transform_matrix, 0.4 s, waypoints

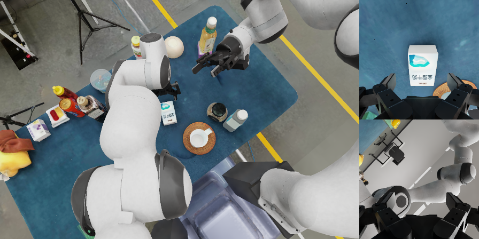R 473 -236 360, -18 97 15, -69 -23 69, 85. L 540 -108 102, -33 14 -93, -38 -93 0, 85. Camera 276 -6 985, 17 -12 -98, -57 -82 0
right matrix: -0.705 -0.685 -0.181 0.473 -0.025 -0.231 0.973 -0.236 -0.708 0.691 0.146 0.360; gripper: 0.085
left matrix: 0.866 -0.376 -0.330 0.540 -0.350 -0.927 0.137 -0.108 -0.358 -0.003 -0.934 0.102; gripper: 0.085

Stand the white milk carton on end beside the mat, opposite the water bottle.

right matrix: -0.705 -0.685 -0.182 0.472 -0.026 -0.231 0.972 -0.236 -0.708 0.691 0.145 0.360
left matrix: 0.870 -0.378 -0.318 0.525 -0.355 -0.926 0.129 -0.108 -0.343 0.000 -0.939 0.037
